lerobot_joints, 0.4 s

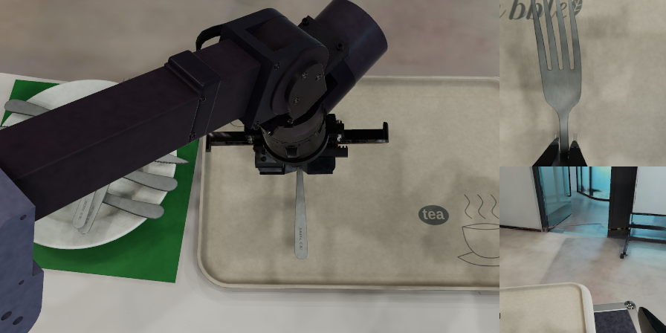R joints -2 2 0 0 3 2, 247 -319 228, 99 -8 -8, -9 -100 -4, 88. L joints -44 144 123 -54 -4 -42, 388 -72 62, 18 -12 -98, -4 -99 12, 7. Camera 73 -23 678, 45 0 -89, 1 -100 0
{"right_j1.pos": -2.2, "right_j2.pos": 1.5, "right_j3.pos": -0.1, "right_j4.pos": 0.4, "right_j5.pos": 3.1, "right_j6.pos": 2.4, "right_grip.pos": 100, "left_j1.pos": -44.4, "left_j2.pos": 144.4, "left_j3.pos": 122.8, "left_j4.pos": -53.6, "left_j5.pos": -4.5, "left_j6.pos": -41.9, "left_grip.pos": 8}

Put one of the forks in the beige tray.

{"right_j1.pos": -2.2, "right_j2.pos": 1.5, "right_j3.pos": -0.1, "right_j4.pos": 0.4, "right_j5.pos": 3.1, "right_j6.pos": 2.4, "right_grip.pos": 100, "left_j1.pos": -44.3, "left_j2.pos": 146.2, "left_j3.pos": 121.0, "left_j4.pos": -48.8, "left_j5.pos": -4.3, "left_j6.pos": -42.4, "left_grip.pos": 0}
